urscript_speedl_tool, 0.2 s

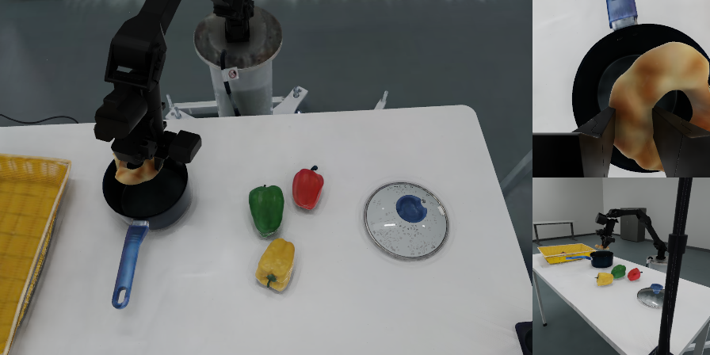R -229 761 432, -10 94 -31, -95 0 30, 22. Camera 896, -1 88 47, 100 1 0

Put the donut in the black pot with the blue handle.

speedl(in_tool([0.006, 0.000, 0.098, 0.00, -0.12, 0.00]), a=5)
rq_move(255)
